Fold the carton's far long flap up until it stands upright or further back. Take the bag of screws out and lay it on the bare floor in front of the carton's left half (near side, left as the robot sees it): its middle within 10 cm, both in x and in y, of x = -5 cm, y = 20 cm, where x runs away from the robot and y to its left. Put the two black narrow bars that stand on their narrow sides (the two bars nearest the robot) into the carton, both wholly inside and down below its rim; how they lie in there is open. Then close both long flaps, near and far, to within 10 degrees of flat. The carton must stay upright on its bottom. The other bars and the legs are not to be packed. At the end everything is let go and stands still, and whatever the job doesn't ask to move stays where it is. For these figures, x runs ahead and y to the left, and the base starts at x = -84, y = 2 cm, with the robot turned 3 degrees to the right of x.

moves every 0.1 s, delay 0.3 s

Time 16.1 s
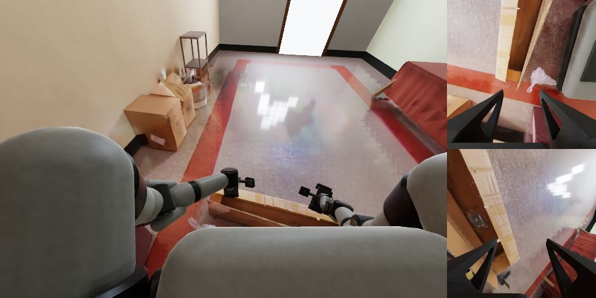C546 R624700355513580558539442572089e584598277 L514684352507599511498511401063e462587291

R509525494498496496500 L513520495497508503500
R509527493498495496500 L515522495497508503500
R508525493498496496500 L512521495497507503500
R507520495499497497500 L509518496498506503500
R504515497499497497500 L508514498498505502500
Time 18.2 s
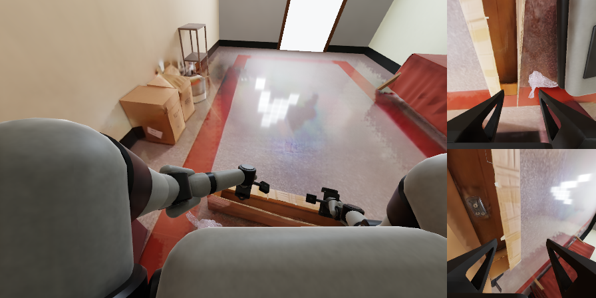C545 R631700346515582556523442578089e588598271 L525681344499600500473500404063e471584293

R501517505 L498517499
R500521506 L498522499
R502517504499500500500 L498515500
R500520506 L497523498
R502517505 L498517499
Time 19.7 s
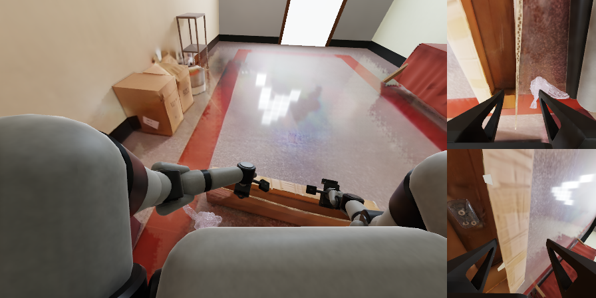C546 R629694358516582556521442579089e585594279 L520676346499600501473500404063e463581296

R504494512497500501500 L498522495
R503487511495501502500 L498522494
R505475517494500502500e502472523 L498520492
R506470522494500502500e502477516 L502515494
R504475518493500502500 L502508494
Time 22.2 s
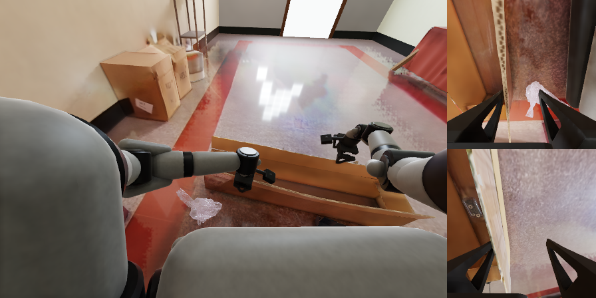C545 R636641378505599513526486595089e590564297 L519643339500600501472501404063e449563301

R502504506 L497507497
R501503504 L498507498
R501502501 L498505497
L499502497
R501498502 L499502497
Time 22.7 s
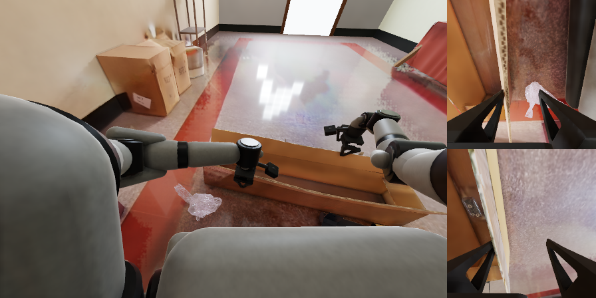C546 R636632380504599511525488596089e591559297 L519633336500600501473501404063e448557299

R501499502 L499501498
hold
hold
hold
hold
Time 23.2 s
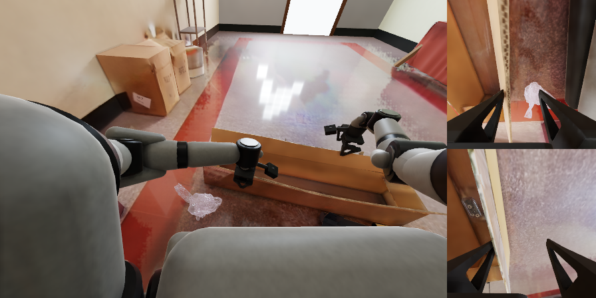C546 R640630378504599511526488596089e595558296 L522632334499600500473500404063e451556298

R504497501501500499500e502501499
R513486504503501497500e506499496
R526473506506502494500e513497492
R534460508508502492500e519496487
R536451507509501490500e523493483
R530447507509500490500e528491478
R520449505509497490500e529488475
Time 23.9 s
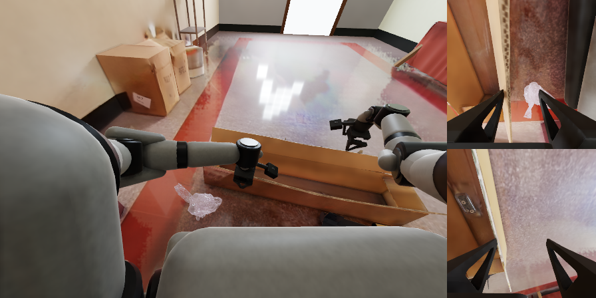C546 R648619382510598519527479594089e599556292 L522633334499600500473500404063e451556298

R508459498506496492500e529485472
R494473491502494495500e528482470
R483493480497493498500e525480469
R474509469493493501500e522477468
R470524457489495504500e519475468
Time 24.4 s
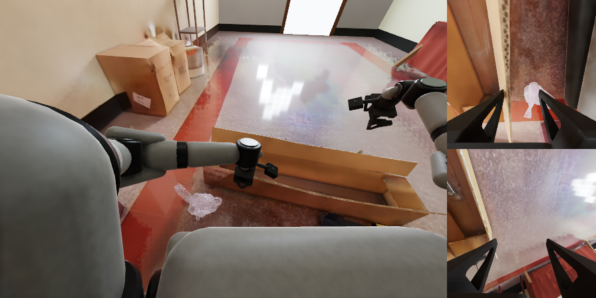C546 R653594385521592534517463591089e612548281 L522633334499600500473500404063e451556298

R471534445485498505500e515474470
R472539437483500506500e511474472
R473538433483501508500e508475475
R478533434484503508500e505477478
R484526441486504506500e503481482
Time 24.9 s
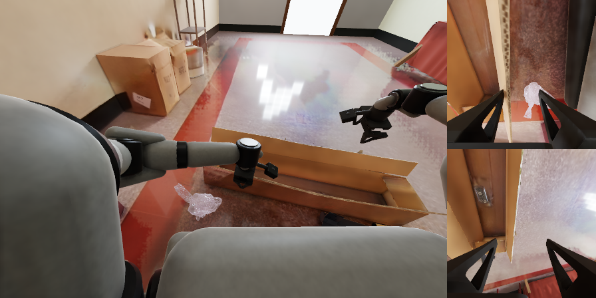C546 R634605363509598515512484598089e621537266 L522633334499600500473500404063e451556298

R488518454489504504500e501486487
R493512472494503502500e500492493
R499506489e500497497
R501502498
R501502500
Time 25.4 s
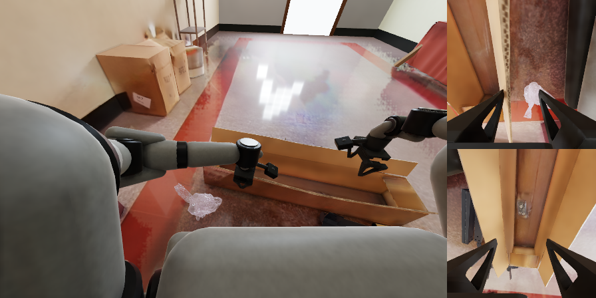C546 R625616337498600493518507598089e623528258 L522633334499600500473500404063e451556298

R500502500
R500503500
R500503500
R500502500
hold
R500510502500500500495 L498488501
R501519503499500500495 L496476501
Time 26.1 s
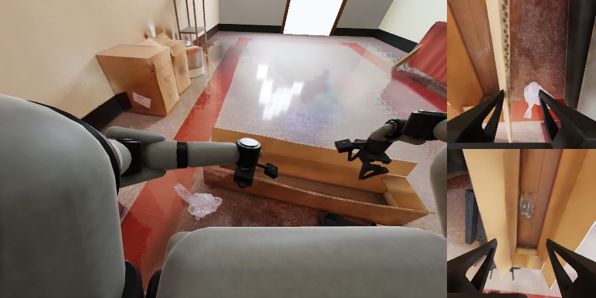C546 R625617336498600493518507598089e623528258 L522633334499600500473500404063e450555298

R501527503499500500487 L490469505
R500529503499500500490 L485468509502498500500
R500526505500500500495 L482470510502497500500
R500527505500500500492 L476480512502496500500
R501529504500499500492 L469489516503495500500
R500531503 L465495517503494500500
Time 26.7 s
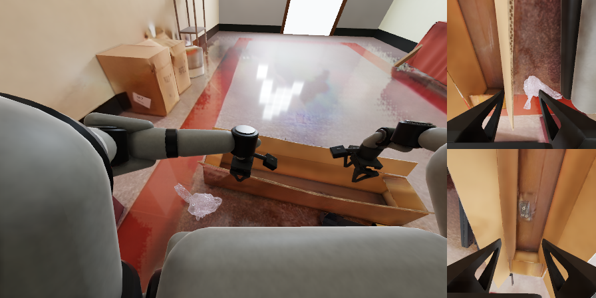C546 R625627338498600492519508598074e623535261 L517619335500600501474501403063e445547296

R499530501 L467495518504494499500
R499530501 L468496518504494499500
R500530500 L467498516504494499500
R499530499 L466498516503495499500
R498530498 L467498516503495499500
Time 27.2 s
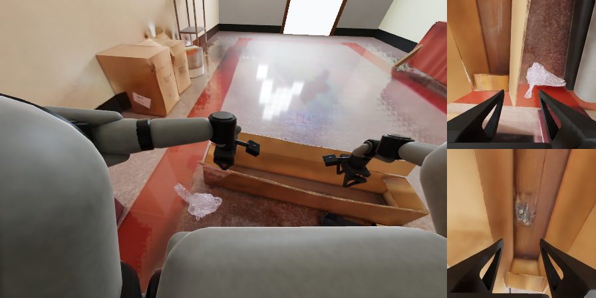C546 R625641339498600492519508598066e621546264 L501613344500600507484507402063e436542291

R499530498 L466498517504494500500
R500519499 L480501509502496500500
R499516498 L482501508502497499500
R500516500 L481500511502497499500
R501516500 L476499512503496500500
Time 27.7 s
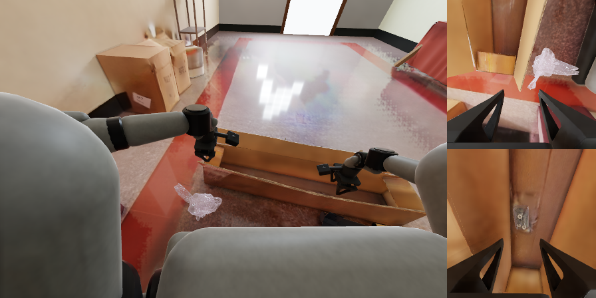C546 R625655337498600491519509598066e619555266 L486611351499599512493512401063e428540285

R499515498 L481500510502497500500
R499513498 L486501507501498499500
R501510500 L488501506501498499500
R501508500 L489502505501498500500
R501507499 L491502505
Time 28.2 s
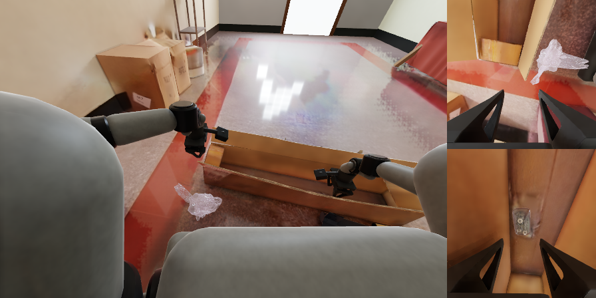C546 R625661337498600492519509598066e617559266 L478610355500599515497515401063e426539282

R501507500 L492502505501498500500
R501507500 L492501505
R500507499 L492502504501498500500
R500505499 L493502504
R501503500 L496502503
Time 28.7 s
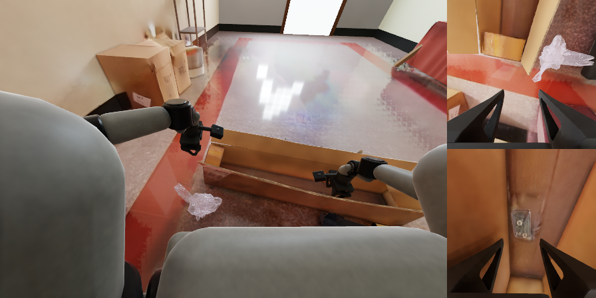C546 R625664337498600492519508598066e616562267 L474609356499599517499517401063e424538281

R502502500 L498502502
R502502500 L498502502
R501502500 L498502502
R501501500 L498502501
hold
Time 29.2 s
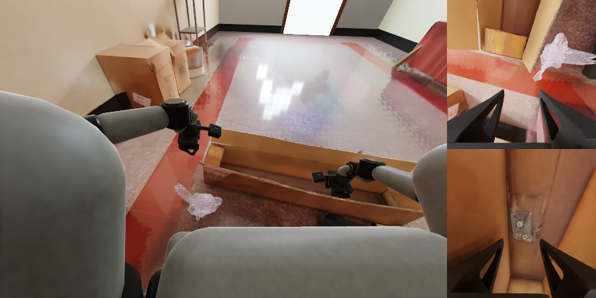C546 R625665337498600492519509598066e616563267 L473609357499599517500517401063e424538281

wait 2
R499513500
R498522501501501499500
R495521498
R493517498
R498515499
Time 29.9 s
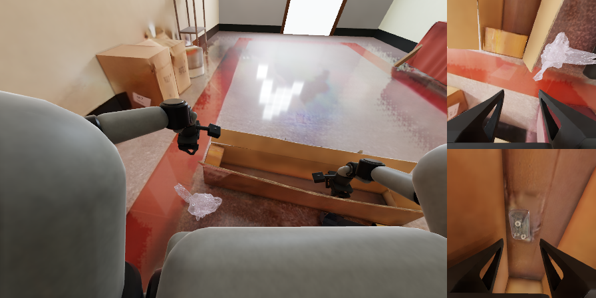C546 R626668338500600493519507598066e614565268 L472609357499598517500517402063e424538281

R499513501
R497511501501500500500
R497508500
R499507499
R501507500
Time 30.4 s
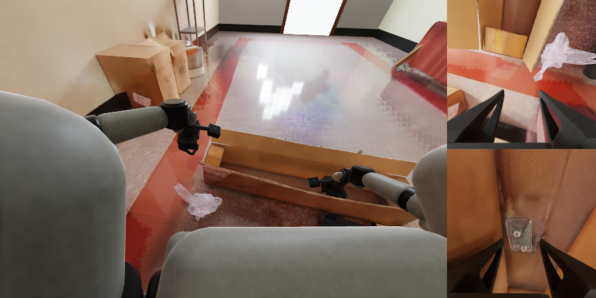C546 R624675338500600493519507598066e611570269 L472609357499598517500517402063e424538281

R500508500
R498509500
R499507500
R499504499500500500460
R500501500500500500460
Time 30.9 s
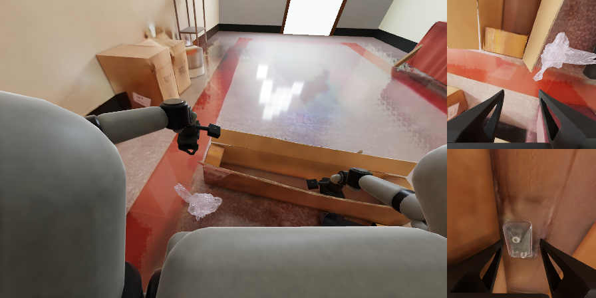C546 R624679337500600493519506598066e609572270 L472609357499598517500517402063e424538281

R500500500500500500460
R500500500500500500460
R500500500500500500460
R500500500500500500460
hold
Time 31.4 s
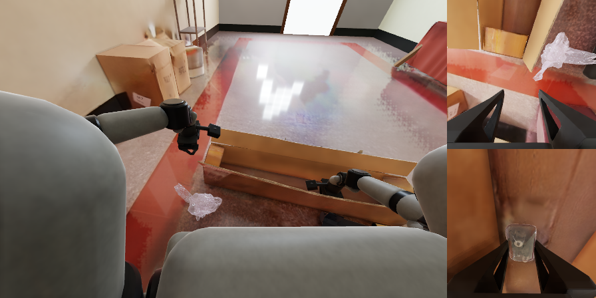C546 R624680337499600493519506598042e609573271 L472609357499598517500517402063e424538281

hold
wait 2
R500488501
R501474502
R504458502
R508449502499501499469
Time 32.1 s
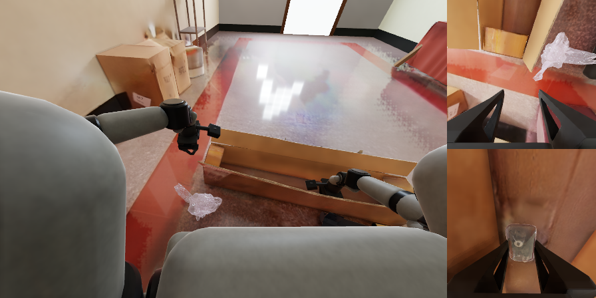C546 R622678337499600494518506598042e610570270 L472609357499598517500517402063e424538281

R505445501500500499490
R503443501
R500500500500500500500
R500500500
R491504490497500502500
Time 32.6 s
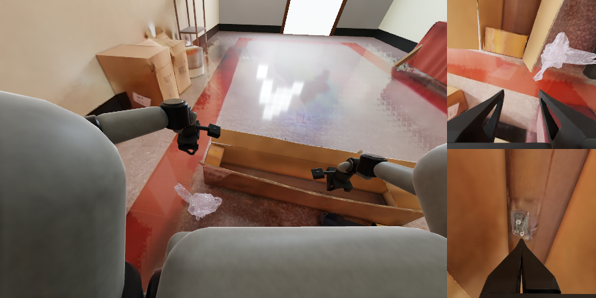C546 R621654339498600495518505598000e618558266 L472609357499598517500517402063e424538281

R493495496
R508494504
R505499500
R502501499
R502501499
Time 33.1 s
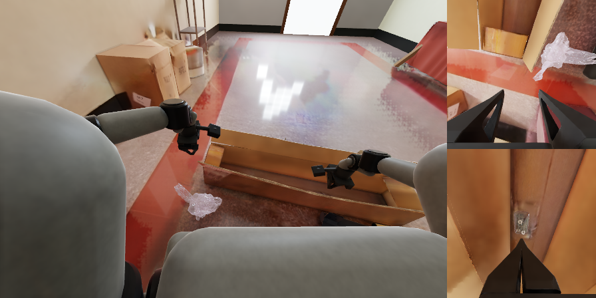C546 R621653339498600495517506598000e619555265 L472609357499598517500517402063e424538281

hold
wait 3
R502501499502503499540
R504502499503506499540
R503510499503504499540
R499519498501501500532
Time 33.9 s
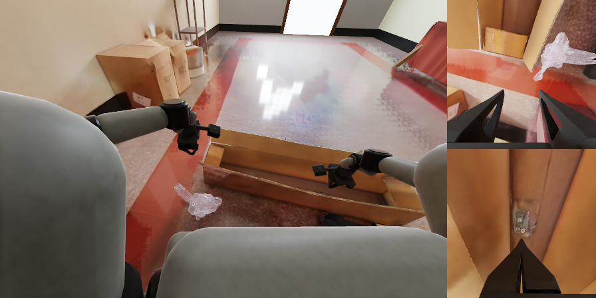C546 R622653339498600495520505598009e619555265 L472609357499598517500517402063e424538281

R498520498500500500519
R497516501500500500508
R498511503
R499509503
R499509501
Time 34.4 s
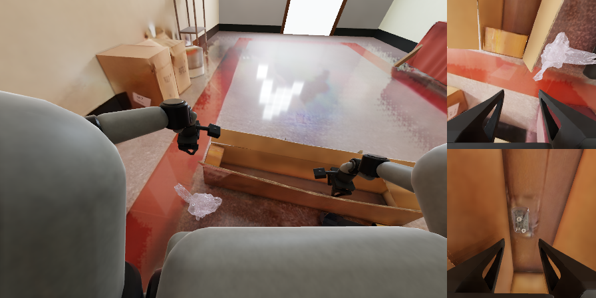C546 R623659338499600496524504597062e619557265 L472609357499598517500517402063e424538281

R498509501
R498509501
R498509502
R499506502
R498504502
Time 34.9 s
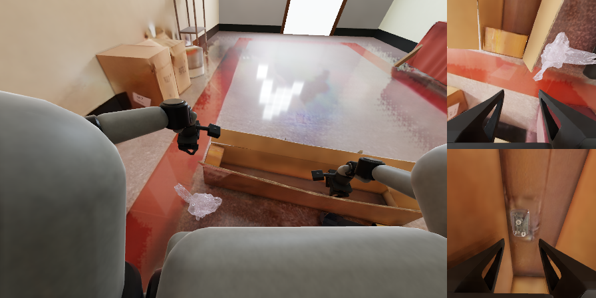C546 R623663338499600496525504597062e617561266 L472609357499598517500517402063e424538281

R499501502
R499501502
R499501502
R499501502
hold
hold
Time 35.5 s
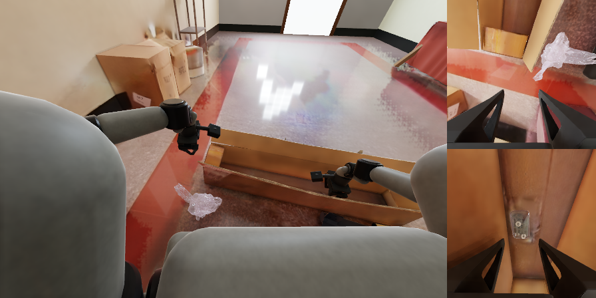C546 R623664338499600496525504597062e616562266 L472609357499598517500517402063e424538281

hold
R498513500
R497523500500499501500
R496522497
R496519497
R499515501
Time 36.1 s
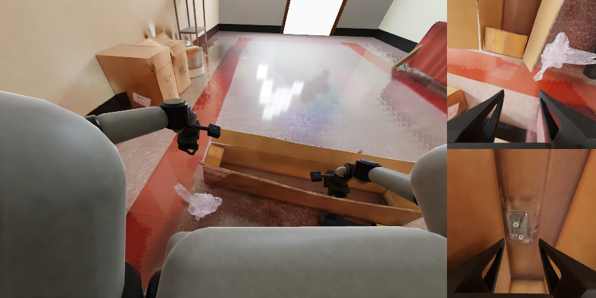C546 R623668339500600497523503597062e615564267 L472609357499598517500517402063e424538281

R499513501500499500500
R497511500
R498507500
R500506500
R502507500
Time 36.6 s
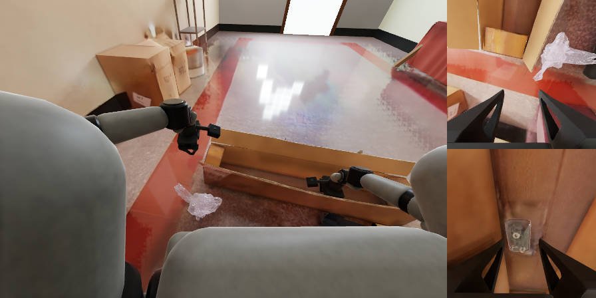C546 R622675338499600496522504598062e612570268 L472609357499598517500517402063e424538281

R501508499
R499509498
R499508499
R501505499499501500460
R501502500500501500460
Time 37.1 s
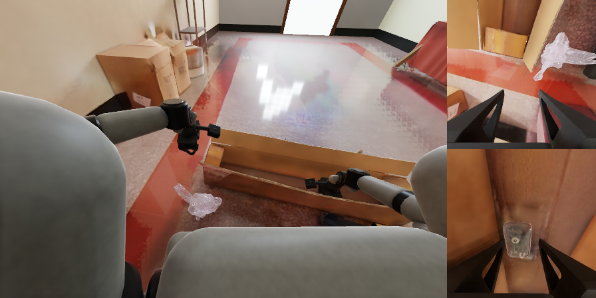C546 R621679338499600497522504598062e610572269 L472609357499598517500517402063e424538281

R501500500500500500460
R501500500500500500460
R501500500500500500460
R501500500500500500460
hold
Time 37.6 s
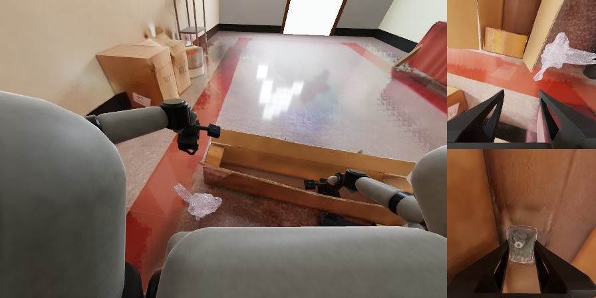C546 R621680338499600496522504597041e610573269 L472609357499598517500517402063e424538281

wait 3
R500488501
R500475502
R503458503
R507447504
R506442504
R503442502
